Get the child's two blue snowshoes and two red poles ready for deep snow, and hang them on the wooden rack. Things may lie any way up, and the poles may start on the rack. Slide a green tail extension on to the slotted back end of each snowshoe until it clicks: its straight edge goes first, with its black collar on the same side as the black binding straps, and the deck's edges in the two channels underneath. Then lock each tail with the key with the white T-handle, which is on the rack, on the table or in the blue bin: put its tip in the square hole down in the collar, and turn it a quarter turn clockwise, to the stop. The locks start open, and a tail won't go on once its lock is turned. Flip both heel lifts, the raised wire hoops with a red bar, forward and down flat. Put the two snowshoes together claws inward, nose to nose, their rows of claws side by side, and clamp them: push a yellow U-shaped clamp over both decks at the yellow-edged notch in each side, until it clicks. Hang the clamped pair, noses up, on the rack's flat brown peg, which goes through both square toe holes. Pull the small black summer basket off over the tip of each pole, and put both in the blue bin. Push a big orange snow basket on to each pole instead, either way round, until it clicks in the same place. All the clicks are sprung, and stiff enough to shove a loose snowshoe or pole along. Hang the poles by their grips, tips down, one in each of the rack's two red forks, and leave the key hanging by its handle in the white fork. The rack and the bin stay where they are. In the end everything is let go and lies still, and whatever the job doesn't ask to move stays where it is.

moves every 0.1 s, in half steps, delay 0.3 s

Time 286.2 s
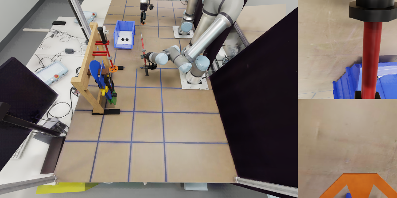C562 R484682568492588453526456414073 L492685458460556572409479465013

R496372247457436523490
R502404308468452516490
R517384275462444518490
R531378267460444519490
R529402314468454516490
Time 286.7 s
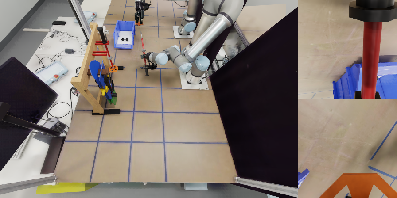C562 R478664533501576435557446438073 L492685458460556572409479465013

R536408326469458513490
R533430368476468510490
R524452409483478507490
R517472443491486504490
R510486467494492502490
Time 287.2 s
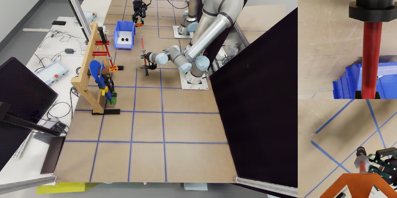C562 R482648503513563424575443465073 L492685458460556572409479465013

R506496482
R502500490
R502502495
hold
hold
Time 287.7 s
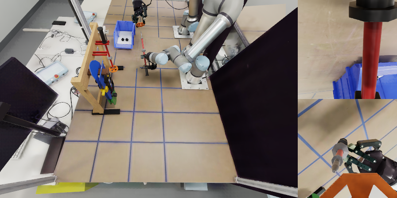C562 R484643494517559421578443474073 L492685458460556572409479465013

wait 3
R499510507
R498522512
R496532517
R495540519
R494544522
